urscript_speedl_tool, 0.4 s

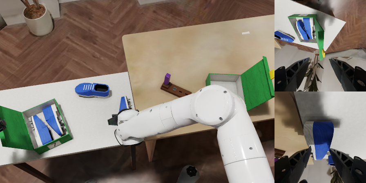R -54 1008 443, -12 83 55, -98 0 -22, 50. L -483 795 314, -18 79 59, -89 11 -44, 58. Camera 1051, 0 88 48, 100 0 0

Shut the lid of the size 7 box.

speedl(in_tool([0.000, 0.000, 0.000, 0.00, 0.00, 0.00]), a=5) # right
rq_move(228) # right
speedl(in_tool([0.003, 0.028, 0.003, 0.04, -0.11, -0.03]), a=5) # left
rq_move(69) # left
